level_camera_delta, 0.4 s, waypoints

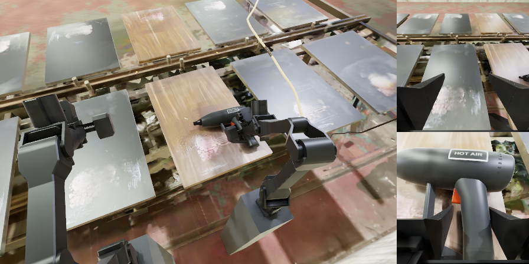R 184 751 546, -26 78 57, 91 1 41, 55. L -336 486 354, -26 64 72, 94 0 34, 86. Camera 774, 0 82 57, 100 0 0

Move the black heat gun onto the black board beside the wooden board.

R500490500500500500459
